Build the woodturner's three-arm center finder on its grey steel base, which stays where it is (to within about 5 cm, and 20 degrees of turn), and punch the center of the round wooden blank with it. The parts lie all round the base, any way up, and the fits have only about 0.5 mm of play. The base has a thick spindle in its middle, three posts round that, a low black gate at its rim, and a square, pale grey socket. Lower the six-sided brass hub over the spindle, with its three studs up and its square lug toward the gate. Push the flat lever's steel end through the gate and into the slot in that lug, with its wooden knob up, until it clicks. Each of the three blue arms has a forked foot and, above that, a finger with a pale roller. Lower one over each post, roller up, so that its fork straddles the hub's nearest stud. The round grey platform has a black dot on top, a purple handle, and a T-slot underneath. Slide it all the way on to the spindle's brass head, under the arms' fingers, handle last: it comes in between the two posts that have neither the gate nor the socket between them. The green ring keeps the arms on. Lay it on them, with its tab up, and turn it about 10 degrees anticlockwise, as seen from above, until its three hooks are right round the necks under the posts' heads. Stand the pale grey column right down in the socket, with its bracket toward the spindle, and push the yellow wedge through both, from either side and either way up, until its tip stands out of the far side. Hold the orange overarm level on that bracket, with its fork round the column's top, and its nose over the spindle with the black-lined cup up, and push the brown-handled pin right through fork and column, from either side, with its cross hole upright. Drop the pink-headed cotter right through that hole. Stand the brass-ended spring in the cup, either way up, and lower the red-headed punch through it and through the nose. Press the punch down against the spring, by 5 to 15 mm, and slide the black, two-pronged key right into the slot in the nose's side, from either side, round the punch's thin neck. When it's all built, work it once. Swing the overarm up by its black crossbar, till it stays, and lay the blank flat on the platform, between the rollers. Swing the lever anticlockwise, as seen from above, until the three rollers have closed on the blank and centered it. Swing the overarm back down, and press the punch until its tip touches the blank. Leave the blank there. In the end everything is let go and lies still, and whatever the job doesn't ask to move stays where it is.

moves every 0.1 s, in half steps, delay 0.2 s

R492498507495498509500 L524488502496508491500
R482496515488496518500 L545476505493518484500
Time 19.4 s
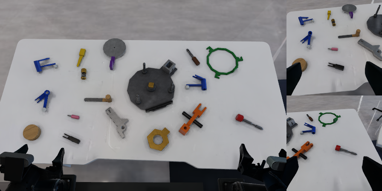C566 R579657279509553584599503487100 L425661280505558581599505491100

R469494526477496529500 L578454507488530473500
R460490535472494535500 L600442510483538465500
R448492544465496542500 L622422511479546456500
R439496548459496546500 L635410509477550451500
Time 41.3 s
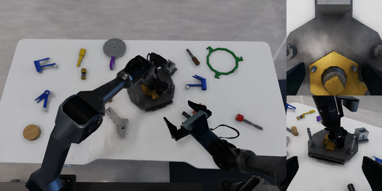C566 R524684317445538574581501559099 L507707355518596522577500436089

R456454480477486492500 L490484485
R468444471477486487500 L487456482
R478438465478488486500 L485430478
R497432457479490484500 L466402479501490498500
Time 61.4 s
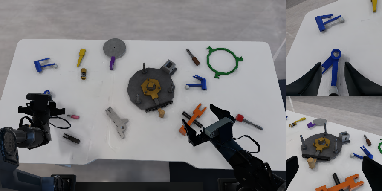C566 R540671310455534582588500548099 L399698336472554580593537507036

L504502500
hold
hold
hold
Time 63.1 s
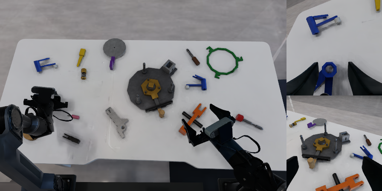C566 R540671310455534582588500548099 L398705346474554580593537505046

L493496505
L494496503
L494496503
L494496503
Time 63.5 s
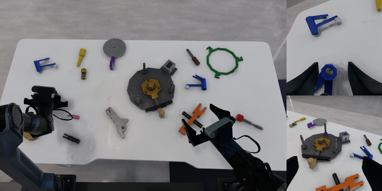C566 R540671310455534582588500548099 L398705347474554580593537505046

L494496503
L496498503
hold
hold
hold
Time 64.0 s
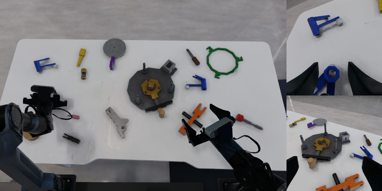C566 R540671310455534582588500548099 L397705347474553581593537506046

L500500500500500500460
L500500500500500500460
L500500500500500500469
L500500500500500500481
L500500500500500500481
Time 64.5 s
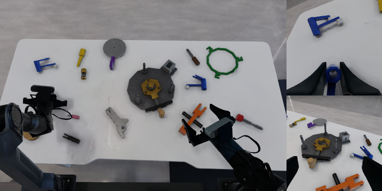C566 R540671310455534582588500548099 L397705347474553581593537506021

L500500500500500500481
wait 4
L500484500
L500468500
L508446511501502498490
L515430522501506498490
L551428553500514496490
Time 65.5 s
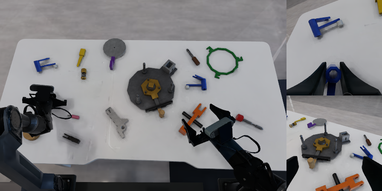C566 R540671310455534582588500548099 L397701348474553581593536506021

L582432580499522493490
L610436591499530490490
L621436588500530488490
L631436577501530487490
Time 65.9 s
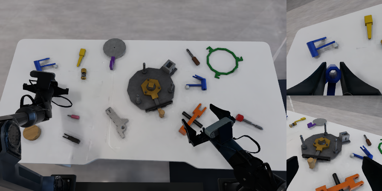C566 R540671310455534582588500548099 L407690360484553584594533497020

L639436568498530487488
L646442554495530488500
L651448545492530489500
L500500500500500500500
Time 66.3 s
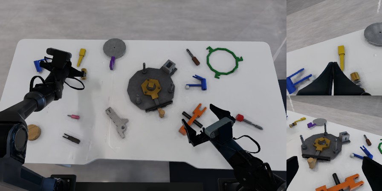C566 R540671310455534582588500548099 L429678373503552586595527481000

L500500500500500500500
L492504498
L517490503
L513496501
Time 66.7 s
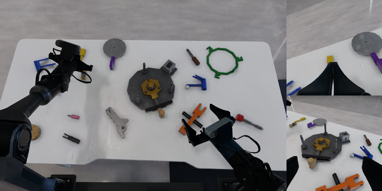C566 R540671310455534582588500548099 L434676376506552585594525478000

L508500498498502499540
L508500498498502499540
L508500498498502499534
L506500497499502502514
